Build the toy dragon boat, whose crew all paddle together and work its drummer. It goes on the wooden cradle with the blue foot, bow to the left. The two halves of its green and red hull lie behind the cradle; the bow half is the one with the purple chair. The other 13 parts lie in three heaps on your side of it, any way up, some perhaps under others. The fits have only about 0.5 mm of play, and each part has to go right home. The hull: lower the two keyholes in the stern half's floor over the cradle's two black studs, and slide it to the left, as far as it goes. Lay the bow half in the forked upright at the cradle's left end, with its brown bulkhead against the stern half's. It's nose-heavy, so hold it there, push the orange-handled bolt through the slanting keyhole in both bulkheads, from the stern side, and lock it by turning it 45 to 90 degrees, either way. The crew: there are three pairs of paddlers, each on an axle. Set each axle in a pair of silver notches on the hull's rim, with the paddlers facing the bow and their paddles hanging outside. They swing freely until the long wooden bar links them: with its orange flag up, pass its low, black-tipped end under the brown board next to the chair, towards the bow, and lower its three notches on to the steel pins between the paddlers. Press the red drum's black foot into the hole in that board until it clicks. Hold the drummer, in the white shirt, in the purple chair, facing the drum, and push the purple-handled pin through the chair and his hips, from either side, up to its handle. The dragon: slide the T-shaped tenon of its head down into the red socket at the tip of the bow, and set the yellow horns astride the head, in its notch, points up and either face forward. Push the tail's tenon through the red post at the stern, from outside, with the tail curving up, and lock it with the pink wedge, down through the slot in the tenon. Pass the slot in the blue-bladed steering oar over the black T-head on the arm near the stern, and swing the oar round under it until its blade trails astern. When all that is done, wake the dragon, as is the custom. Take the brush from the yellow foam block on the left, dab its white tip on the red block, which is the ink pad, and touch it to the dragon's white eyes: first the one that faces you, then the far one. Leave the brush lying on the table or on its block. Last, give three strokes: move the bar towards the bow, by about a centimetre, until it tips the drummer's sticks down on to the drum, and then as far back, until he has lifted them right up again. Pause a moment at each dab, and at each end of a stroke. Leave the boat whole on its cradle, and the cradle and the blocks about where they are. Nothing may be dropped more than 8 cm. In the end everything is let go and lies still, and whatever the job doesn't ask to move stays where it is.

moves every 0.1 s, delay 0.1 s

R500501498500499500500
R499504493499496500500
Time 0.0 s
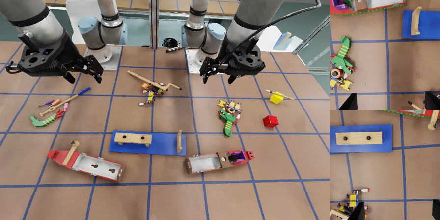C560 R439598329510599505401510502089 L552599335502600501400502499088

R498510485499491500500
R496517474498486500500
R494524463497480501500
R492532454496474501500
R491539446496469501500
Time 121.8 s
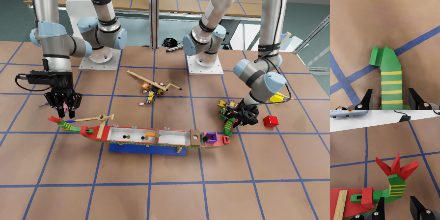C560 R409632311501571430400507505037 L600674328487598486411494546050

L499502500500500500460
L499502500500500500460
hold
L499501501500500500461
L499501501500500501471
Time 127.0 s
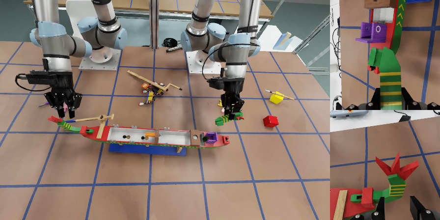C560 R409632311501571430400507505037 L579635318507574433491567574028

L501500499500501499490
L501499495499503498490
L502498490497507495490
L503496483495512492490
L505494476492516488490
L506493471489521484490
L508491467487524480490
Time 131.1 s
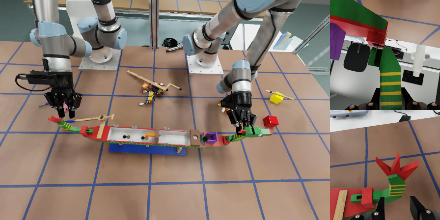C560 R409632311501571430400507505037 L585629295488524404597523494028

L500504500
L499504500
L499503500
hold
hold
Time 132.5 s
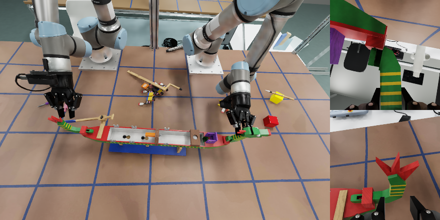C560 R409632311501571430400507505037 L585631295488523403597523494028

L500504500
L500503500
L500501500
hold
hold
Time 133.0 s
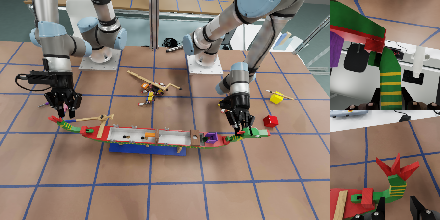C560 R409632311501571430400507505037 L585632295489523403597522494028

hold
L501502500
L501504500
L500505500
L500505500
L500505500
L500505500
L500505500
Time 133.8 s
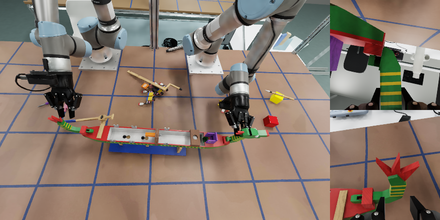C560 R409632311501571430400507505037 L585633295489523403597522494028

L500505500
L500504500
L500504500
L500504500
L500504500
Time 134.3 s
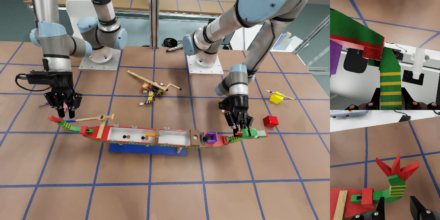C560 R409632311501571430400507505037 L585635295489523403597522494028

L500504500
L500504500
L500504500
L500504500
L500504500
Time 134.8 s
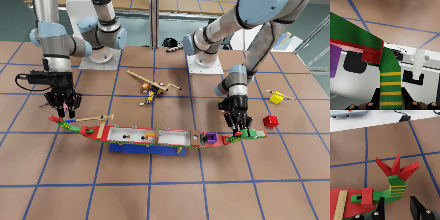C560 R409632311501571430400507505037 L585636295489523403597522494028

L500503500
hold
hold
hold
hold
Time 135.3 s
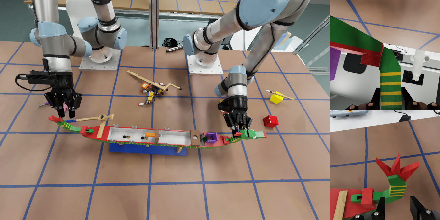C560 R409632311501571430400507505037 L585637295489523403597522494028

hold
L500500500499501500514
L500500500499501500514
L500500500499501500514
L500500500500500500514
L500500500500500500512
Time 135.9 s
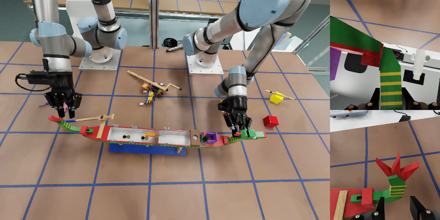C560 R409632311501571430400507505037 L585637295488523403597522493036

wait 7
L500498502
L500498505
L501498508
L501498510
L502497510
L502497510
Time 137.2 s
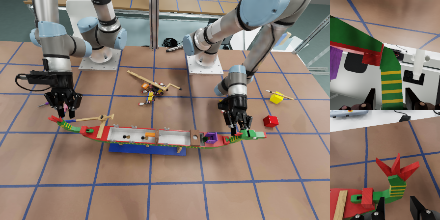C560 R409632311501571430400507505037 L585636297488523403597522493042

L502497509
L502498509
L502498508
L501498508
L501498507
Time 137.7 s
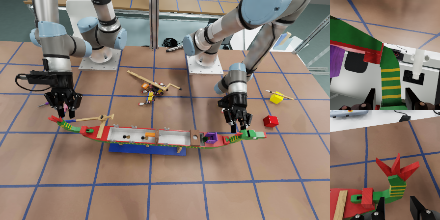C560 R409632311501571430400507505037 L585636299488523403597522493042

L501498506
L501499505
L501499505
L501499505
L501499504
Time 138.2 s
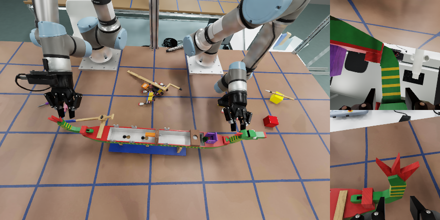C560 R409632311501571430400507505037 L585635301488523403597522493042

L501499504
L501498504
L501498504
L501498504
L501499504
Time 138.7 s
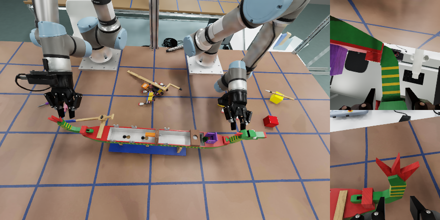C560 R409632311501571430400507505037 L586635302488523403597522493042

L501499505
L501499504
L501499503
L501499502
hold
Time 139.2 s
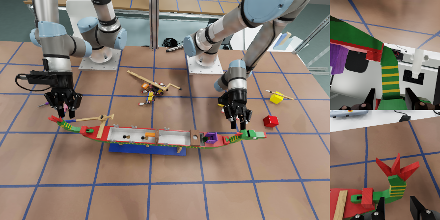C560 R409632311501571430400507505037 L586635303488523403597522493042

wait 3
L502499500501499502500
L507498500503496508500
L514495501507493515500
L523493503511488525500
L530491507515483533500
L534490512517479540500
